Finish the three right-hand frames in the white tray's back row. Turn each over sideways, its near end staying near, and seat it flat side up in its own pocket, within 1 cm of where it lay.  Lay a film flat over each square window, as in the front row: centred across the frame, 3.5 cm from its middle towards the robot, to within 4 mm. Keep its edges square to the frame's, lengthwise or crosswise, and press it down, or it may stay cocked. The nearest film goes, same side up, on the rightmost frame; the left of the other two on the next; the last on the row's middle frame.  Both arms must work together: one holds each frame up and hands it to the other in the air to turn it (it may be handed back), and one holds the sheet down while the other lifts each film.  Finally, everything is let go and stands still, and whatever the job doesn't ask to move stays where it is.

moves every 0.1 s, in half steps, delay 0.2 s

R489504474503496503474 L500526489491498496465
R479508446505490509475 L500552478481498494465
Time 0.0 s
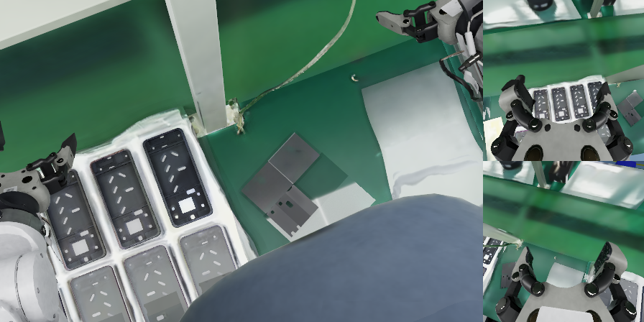C580 R559703348448555566578499562121e601700234 L428705292483560578597497524121e463698175

R475514429505488509484 L501566472477496493476
R478516428503490508500 L501566472476496495495
R476514427503490508500 L501568472476496495500
R484512450501492507500 L501546481484498496500
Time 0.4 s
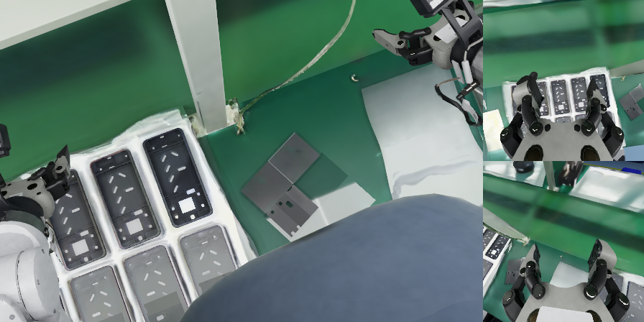C580 R555704338441549564574500567097e601700225 L428715288484570569597496526086e463698175

R482512449503492508500 L499540482484498496500
R477510441505490509500 L500548478479498493500
R471516428503490508500 L499558476477496493500e477498508
R479512450502494505500 L497538486484498496500e478498502
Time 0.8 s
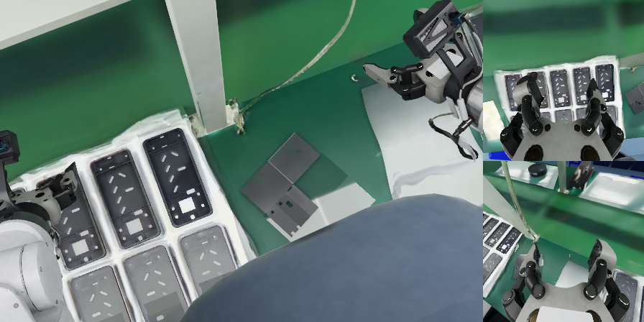C580 R550705327434544562569502572097e600699213 L428725283486579559596496528086e463698175

R474514453501492507500 L499530487484498498500
R464514446504488510500e519474454 L501530487481496494500
R458518435504488510500e525468450 L502536486477498493500
R472518452502490505500 L500524494484498496500e474498515
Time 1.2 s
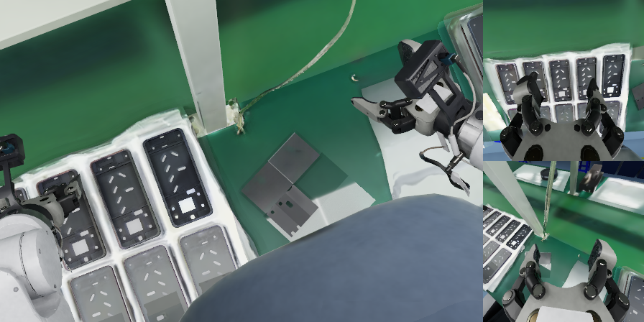C580 R545707317428538559564503576097e599696202 L428734280488587547595497531086e459698177

R468516457501490507500 L499522493484498496500e471496514
R458516455505488509500 L497530486480498496500
R447524444504488510500e529476477 L500534485477496493500
R464518461501492507500e542478492 L499524491484498496500
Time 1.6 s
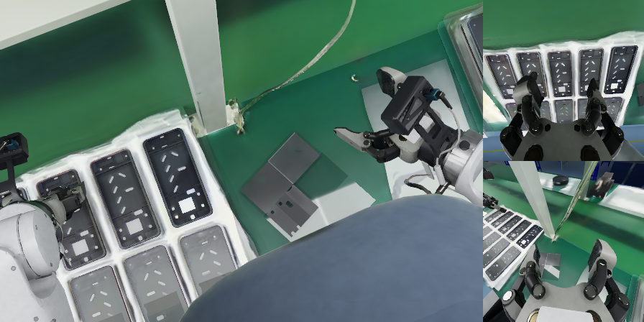C580 R538710307422531554558503581097e602691196 L428739277491593535594497533086e454697181

R464524457500488504500 L490524487483500499500
R455520458505488509500 L501530487478498495500
R443524449504486510500e518490499 L491534481475500498500
R461518464501490507500e526492506 L492522488483500499500
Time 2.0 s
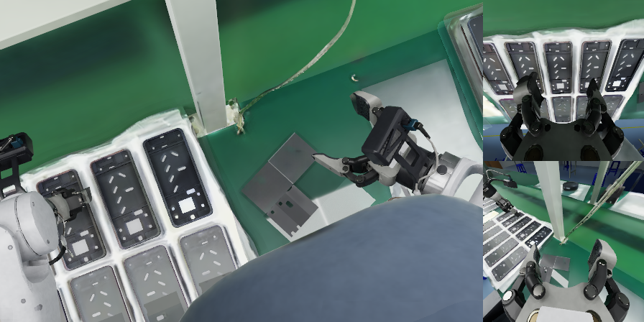C580 R531712301418526551553503585097e606688193 L429744275495597525593496536086e444695182

R462520461502490505500 L495524487484498498500
R453520457505488509500 L497530486481498494500e453468530
R443524449504486510500 L494534482476498495500
R462516467502492505500e511502511 L491522490483498499500
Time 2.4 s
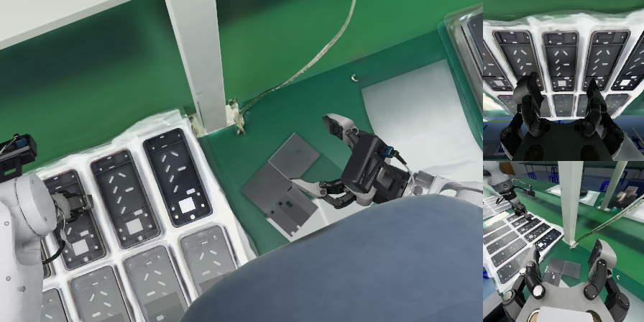C580 R521716292412518544545503589097e608687193 L429751272498600509593498538086e430688187

R464514468504492506500e512504513 L494508498494500500500
R453516457505488509500 Le474478506
R446522452504486510500 Le468474504
R462514467503490508500 L493500497
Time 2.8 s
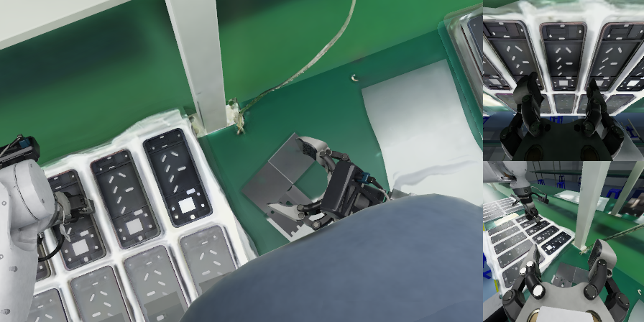C580 R512719284408511539539502592097e609688195 L429754271501600501592499538086e425684192

R469514474502492505500
R471512477504494506500
R471512477503494503500 Le474474506
R478510480501494503500 Le468468509
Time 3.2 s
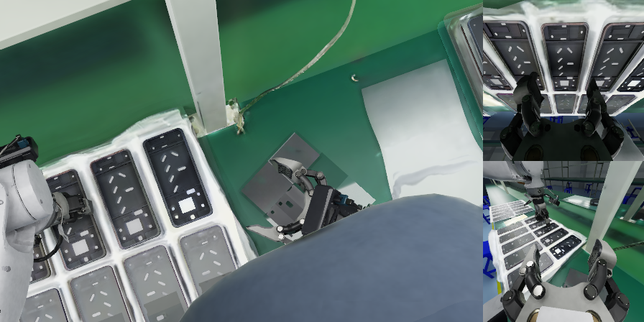C580 R504722277406505532533501595097e608690197 L428754270500600500592500538086e421680192

R482504486502496505500 L490498498
R485506489
R487506490501498503500
R487502490 Le476472510
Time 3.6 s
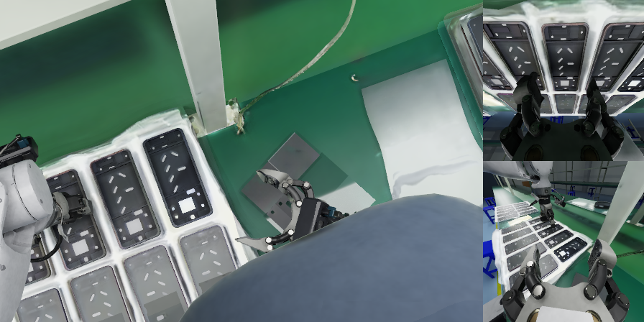C580 R500723273404502529529501596097e607691198 L428754271500600500592500538086e418677193

R489504491502496501500 Le472468510
R489502491 L492500499
R492504494
R495502496
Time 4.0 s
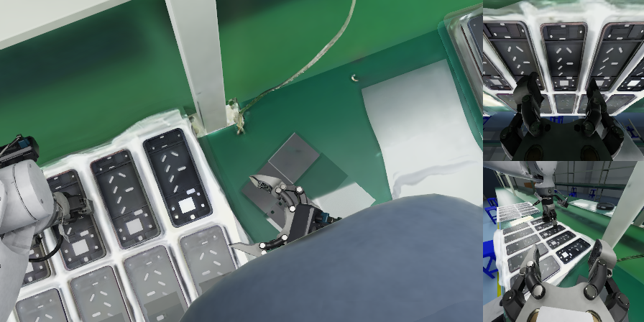C580 R498724271404501528528500596097e606691199 L428754271500600500593500538086e416675194

Le489486506
Le490486504
L496498498
hold
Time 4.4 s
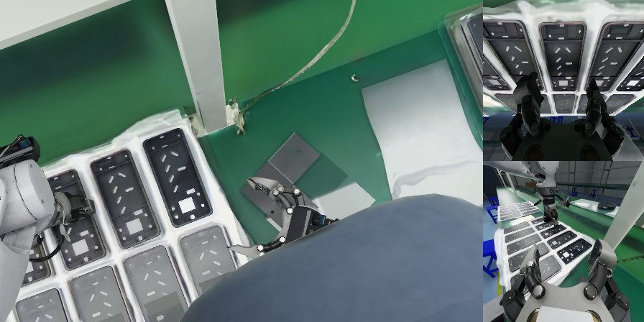C580 R497725271404501527527500596097e606692199 L429755270500600500592500538086e415674194

hold
hold
hold
Le483476510
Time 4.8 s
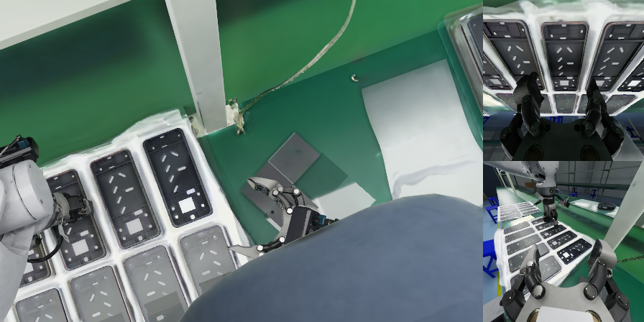C580 R497724271404501527527500596097e606692199 L428755270500600500592500538086e414672195

Le467452521
L494498500e464440529
L494500500e467436532
L489500500e470430535
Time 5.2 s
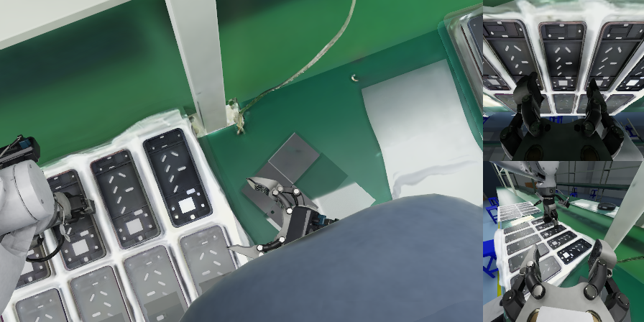C580 R497724271404501527527500596097e606692199 L429755270501600500592499538086e411668197

L480496502500496504500e471422540
L478496500500494504500e474418543
L480498496500494504500e478410549
L481500494498494504500
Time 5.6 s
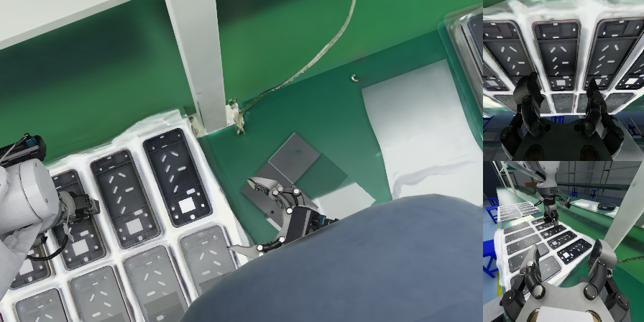C580 R497724271404501527527500596097e606692199 L431755271501600500593499536086e407660202

L479500493498494504500
L482500492499494502500e487444527
L484502491499494502500e487444525
L479500493500492504500
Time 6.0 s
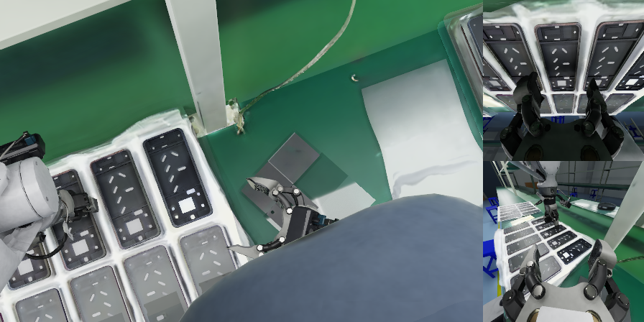C580 R497724271404501527527500596097e606692199 L431755271501600500593499536086e406655205

L475498492498492504500
L479500489499492502500
L482500492499494502500
L490502492
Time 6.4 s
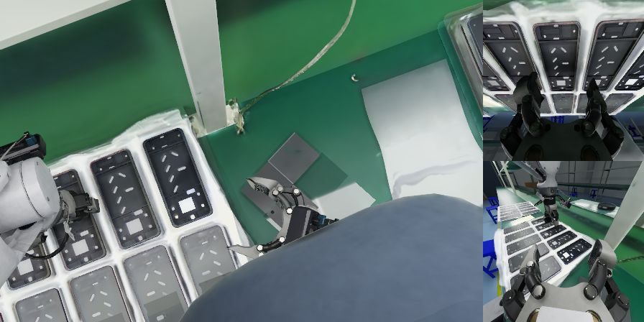C580 R497724271404501527527500596097e606692199 L431755271501600500593499536086e405651207

L497504492
L497502497
hold
hold
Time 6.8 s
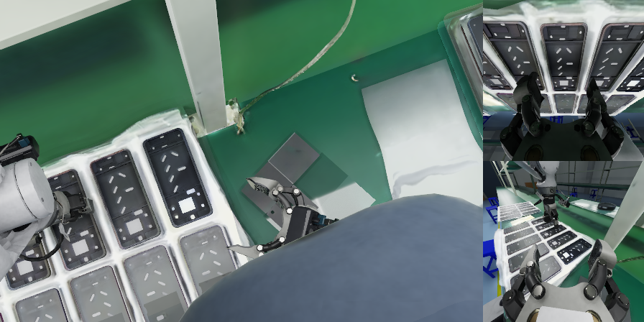C580 R497724271404501527527500596097e606692199 L428754271500600500592500538086e405649208

hold
hold
L500518500
L500530500
L504534495
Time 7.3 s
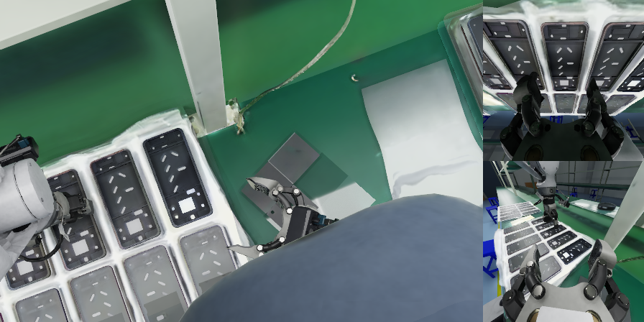C580 R497724271404501527527500596097e606692199 L428755271500600500592500539086e405649208

L503522497
L503518497
L501516498
L503516499
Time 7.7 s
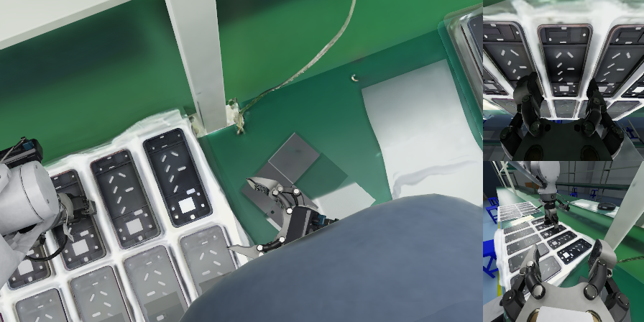C580 R497724271404501527527500596097e606692199 L428760271499600500592501539086e406651209

L503516499
L503510499
L502510496
L501512498
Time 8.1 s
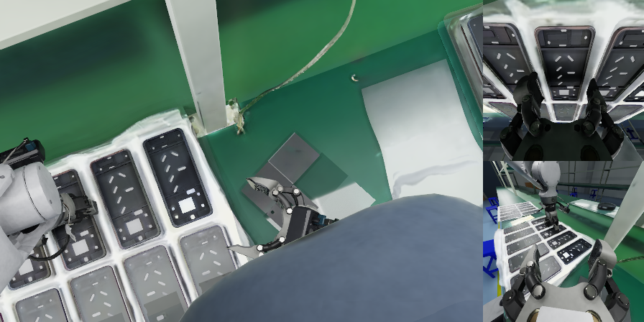C580 R497724271404501527527500596097e606692199 L428762271499600500592500539086e407653210

L503512499
L503508499
L503504499500502500460
L501502498500500500460
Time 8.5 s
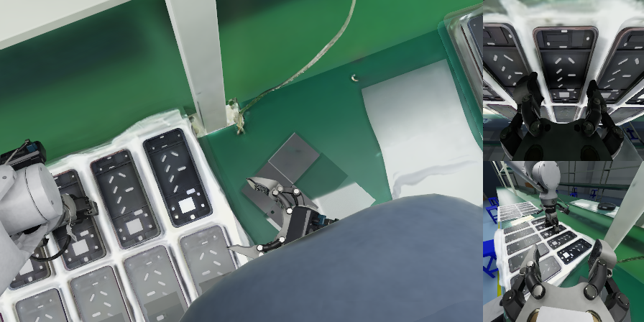C580 R497724271404501527527500596097e606692199 L428764271499600500592501539086e408654210

L503502499500500500460
L503502499501500498460
L501500498501500498460
L501500498500500500460
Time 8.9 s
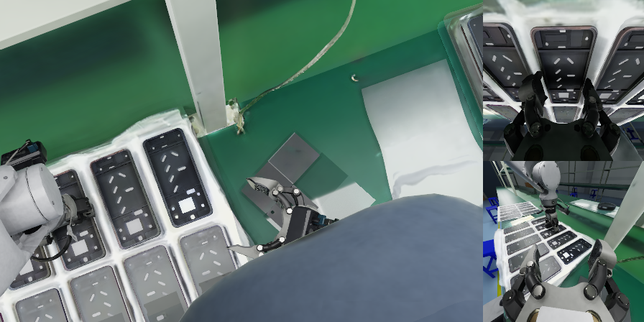C580 R497724271404501527527500596097e606692199 L428765271500600500592500539071e408654210

hold
hold
hold
hold
